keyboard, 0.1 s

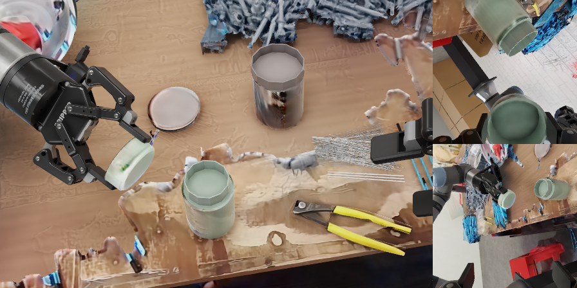R 118 394 242, -84 52 18, 52 85 -5, 88. L -134 556 377, 78 25 -57, 59 -60 54, 65. Camera 743, -5 81 58, 100 6 0

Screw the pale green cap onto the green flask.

R> a14 f4 w5 k1 q2 j2 L> d13 r16 s16 k7 q5 l3 x40
